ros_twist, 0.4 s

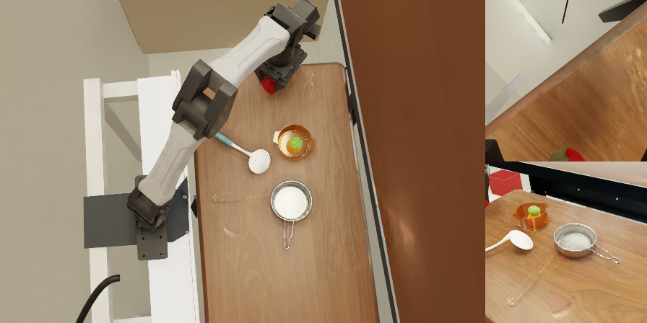R 301 294 48, 2 1 -100, 77 -63 1, 36. Camera 200 -189 1298, 2 23 -97, 100 -8 0

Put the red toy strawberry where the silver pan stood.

twist: {linear: {x: -0.001, y: -0.025, z: -0.042}, angular: {x: -0.05, y: 0.04, z: -0.04}}
gripper: {position: 0.023}
